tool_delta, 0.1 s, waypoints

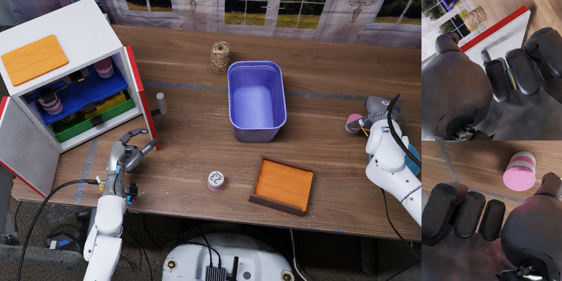R 478 1042 594, 1 99 13, -69 10 -71, 80, tips -67 -118 237, -67 -213 236, -22 -139 132, -6 -145 127, 10 -152 120. L -178 996 503, 82 17 54, -56 42 71, 46, tips -56 142 223, -56 198 224, -24 151 121, -4 154 117, 18 153 117. Camera 1118, 0 90 45, 100 0 0

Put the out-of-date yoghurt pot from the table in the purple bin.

R500500500500500500499t500500500i500500500 L495493544507504504502t500501500i500499500
